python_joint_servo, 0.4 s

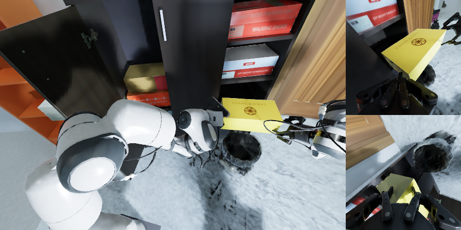R joints -31 2 17 -135 94 143 10, 614 -355 569, 70 45 -56, -72 40 -57, 62. L joints 7 18 -48 -127 -48 198 69, 609 -60 597, 65 -43 -62, -67 -71 -22, 0. Camera 48 2 1218, 64 25 -73, 24 -96 -12
right.servo_j([-0.535, 0.042, 0.292, -2.350, 1.633, 2.490, 0.182])
right.gripper.move(0.062)
left.servo_j([0.122, 0.316, -0.842, -2.220, -0.843, 3.460, 1.212])
left.gripper.move(0.000)

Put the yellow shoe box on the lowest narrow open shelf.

right.servo_j([-0.506, 0.073, 0.321, -2.326, 1.653, 2.493, 0.178])
left.servo_j([0.077, 0.380, -0.831, -2.154, -0.827, 3.442, 1.219])
